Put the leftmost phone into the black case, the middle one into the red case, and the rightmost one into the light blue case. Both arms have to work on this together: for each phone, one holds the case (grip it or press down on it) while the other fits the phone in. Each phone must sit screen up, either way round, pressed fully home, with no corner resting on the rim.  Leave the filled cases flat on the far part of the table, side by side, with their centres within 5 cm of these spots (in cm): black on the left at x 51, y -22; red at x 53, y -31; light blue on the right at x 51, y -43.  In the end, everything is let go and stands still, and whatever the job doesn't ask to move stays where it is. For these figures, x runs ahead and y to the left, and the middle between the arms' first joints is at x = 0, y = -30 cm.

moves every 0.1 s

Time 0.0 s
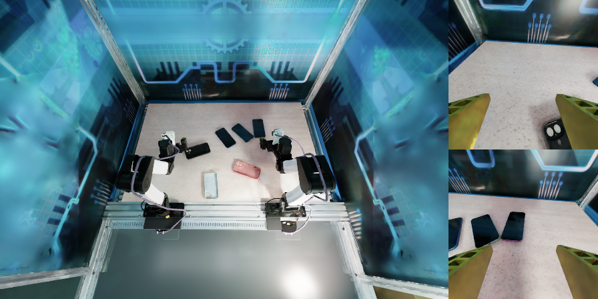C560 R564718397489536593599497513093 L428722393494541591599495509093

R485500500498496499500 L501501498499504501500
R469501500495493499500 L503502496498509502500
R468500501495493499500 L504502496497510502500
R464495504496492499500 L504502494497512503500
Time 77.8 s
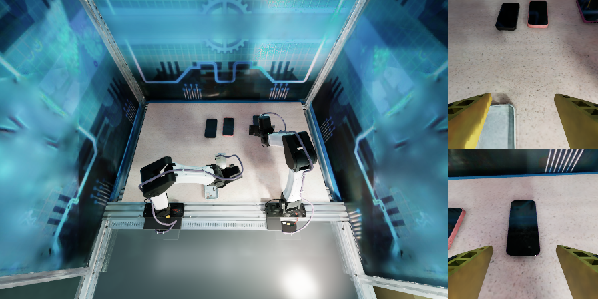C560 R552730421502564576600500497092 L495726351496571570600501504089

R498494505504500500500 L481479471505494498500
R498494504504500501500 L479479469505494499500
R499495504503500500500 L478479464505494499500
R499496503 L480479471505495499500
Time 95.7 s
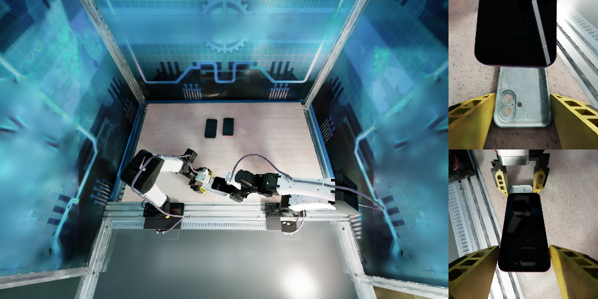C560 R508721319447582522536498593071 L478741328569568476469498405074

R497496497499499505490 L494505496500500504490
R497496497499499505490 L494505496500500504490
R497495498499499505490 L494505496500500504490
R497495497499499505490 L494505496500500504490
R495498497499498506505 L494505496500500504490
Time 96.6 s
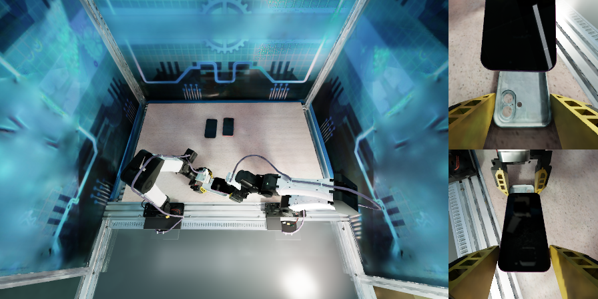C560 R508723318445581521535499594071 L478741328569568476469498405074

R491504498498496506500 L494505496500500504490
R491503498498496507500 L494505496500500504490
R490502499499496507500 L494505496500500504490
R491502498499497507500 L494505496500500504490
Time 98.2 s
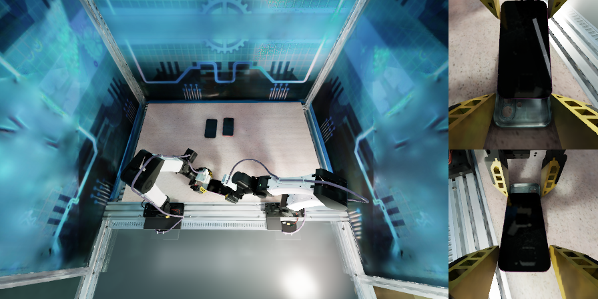C560 R502732320441579519532501595071 L478741328569568476469498405074

R488498501499499505500 L494505496500500504490
R488498501499499505500 L494505495500500504490
R488498500499498504500 L494505495500500504490
R486497500499498505500 L494505495500499504490
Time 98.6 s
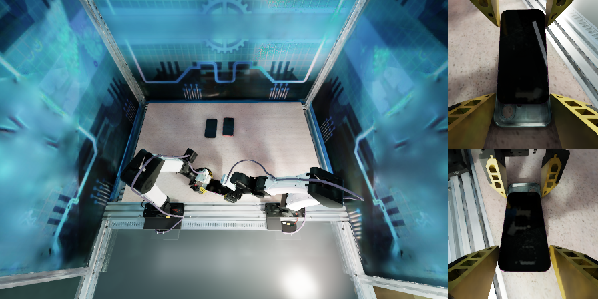C560 R501734321442579520533501594071 L478741328569568476468499405074

R485494500499498505500 L494505495500499504490
R484493500499498506500 L494505495500499504490
R483493501499498505500 L494505496500499504490
R483493501499498505500 L494505495499499504490
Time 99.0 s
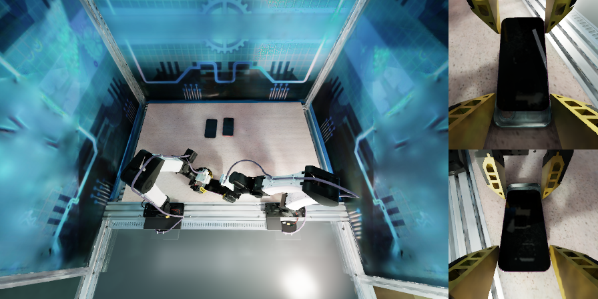C560 R499735321442579520533501594071 L478741328569568476468499405074

R482492501499498505500 L494505495500499504490
R483493501499498505500 L494505495500499504490
R483493500499498505500 L494505496500499504490
R483493500499498505500 L494505495499499504490
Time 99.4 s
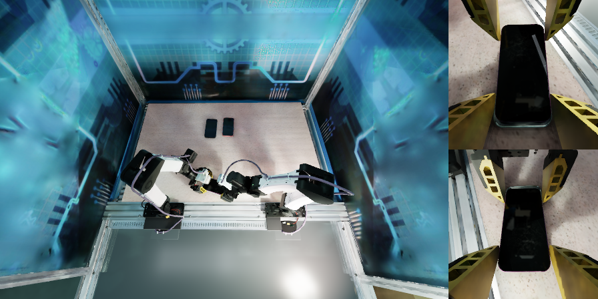C560 R497736322442579520533501594071 L478741328569568476468499405074

R483493500499498505500 L494505495499499504490
R484493501499498505500 L494505495500499504490
R482493501499498505500 L494505496500499504490
R480492502499498506500 L494505496499499504490
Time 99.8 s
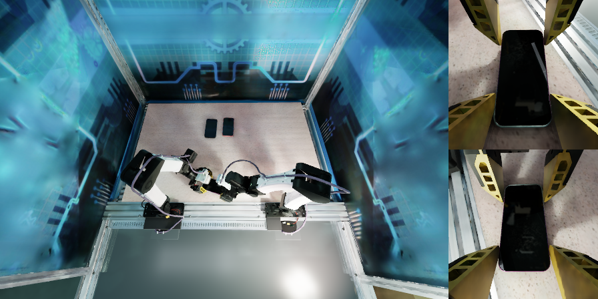C560 R496738322443580519533501594071 L478741328569568476468499405074

R478491502500498507500 L494505495499499504490
R500500500500500500500 L494505496500499504490
L494505496500499504490
L494505495500499504490
L494505495499499504490
R497498500500500502500 L494505495499499504490
R495497501 L494505496500499504490
R493496501501500504500 L494505496500499504490
R491494502501500505500 L494505495499499504490
R491494502501500505500 L494505495499499504490
R492494503501500505500 L494505495500499504490
R492495502501500505514 L494505495500499504490
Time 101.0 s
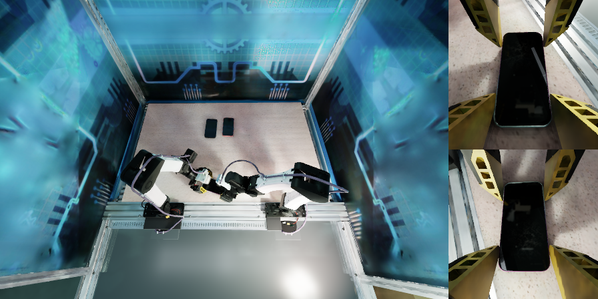C560 R496739322443580519533501594073 L478741328569568476468499405074

R491494502501500505512 L494505495499499504490
R493495501501500504507 L494505495499499504490
R497497500 L494505495500499504490
R499498500 L494505495500499504490
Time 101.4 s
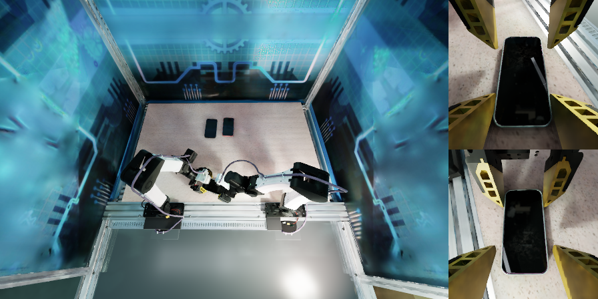C560 R494738323441578520533501594083 L478741328569568476468499405074

L494505495499499504490
R498489501500500503500 L494505495500499504490
R496478501501500505500 L494505495500499504490
R494468501502500507500 L494505496500499504490
R492459501503499509500 L494505495499499504490
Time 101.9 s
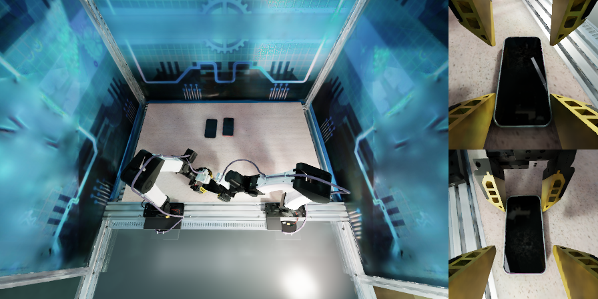C560 R492733324437575521533501594083 L478741328569568476468499405074

R491469502502500507495 L494505495500499504490
R493484502501500503495 L494505495500499504490
R496502501499500499490 L494505495500499504490
R498511501499500499490 L494505495499499504490
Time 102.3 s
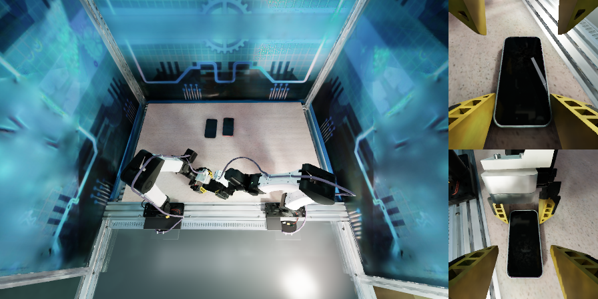C560 R490729324434572522533501594073 L478741328569568476468499405074

R503518499498500497490 L494505495500499504490
R507519496498500496490 L494505495500499504490
R513521494498499495490 L494505495500499504490
R518525493497500493490 L494505495500499504490
